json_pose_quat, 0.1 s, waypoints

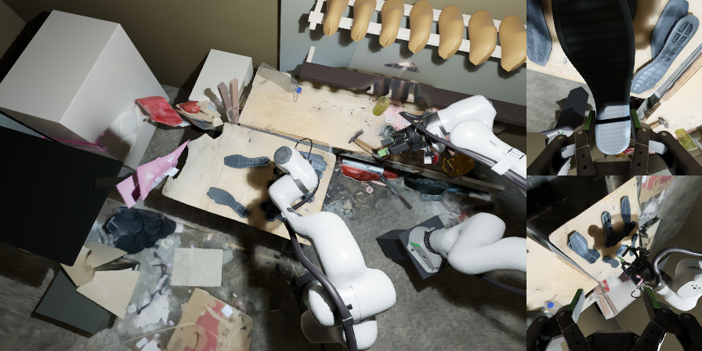R 477 -137 392, 13 70 -71, -41 69 60, 86. L 532 121 202, -16 -36 -92, 93 -38 -2, 51. Camera 380 416 1349, 20 -10 -98, -43 -90 0
{"right": {"position": [0.477, -0.137, 0.392], "rotation": [0.137, -0.170, 0.908, 0.358], "gripper": 0.086}, "left": {"position": [0.532, 0.121, 0.202], "rotation": [0.106, 0.811, 0.549, -0.172], "gripper": 0.051}}

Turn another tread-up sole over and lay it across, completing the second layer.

{"right": {"position": [0.476, -0.137, 0.392], "rotation": [0.136, -0.167, 0.907, 0.363], "gripper": 0.085}, "left": {"position": [0.529, 0.100, 0.222], "rotation": [0.126, 0.801, 0.556, -0.184], "gripper": 0.012}}
